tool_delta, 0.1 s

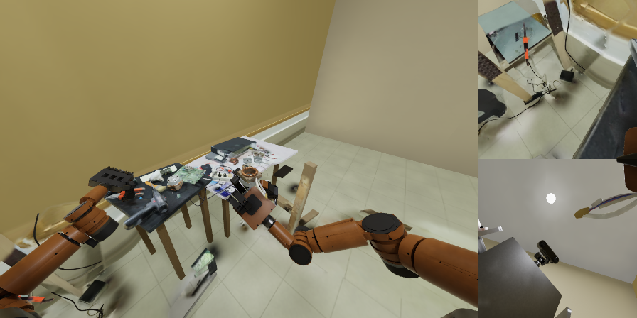R 44 355 421, 0 -93 -36, 99 6 -16, 60, tips -91 -69 153, -124 -147 147, -86 -150 149, -37 -90 42, -19 -109 35. L -619 604 604, -24 97 -10, -70 -10 70, 45, tips -91 70 152, -115 137 147, -78 141 147, -37 90 43, -19 109 35. Base. Camera 657, 0 53 85, 100 0 0

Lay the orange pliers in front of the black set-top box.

R500500500500500500498t500501501i500500500m499499500r500500500l500500500 L492507499499500504497t500500500i500500500m500500500r500500500l500500501 B500500500
